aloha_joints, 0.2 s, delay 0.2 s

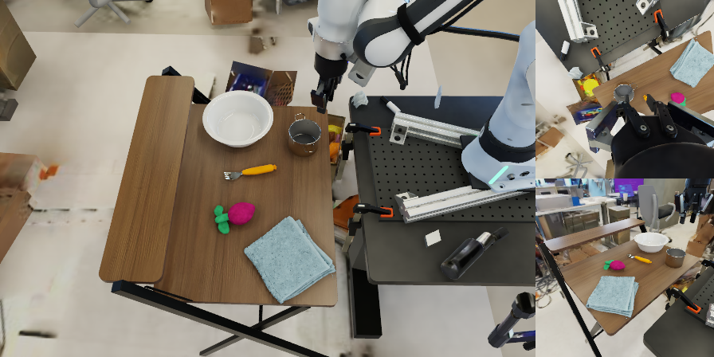R joints -2 -7 -5 -146 2 139 15, 445 -48 239, -1 4 -100, 42 90 4, 45. Camera 546 689 1057, 3 -53 -85, -100 -6 0
[-0.042, -0.117, -0.085, -2.539, 0.041, 2.432, 0.269, 0.51]

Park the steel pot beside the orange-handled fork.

[-0.038, 0.253, -0.083, -2.402, 0.038, 2.678, 0.507, 0.50]
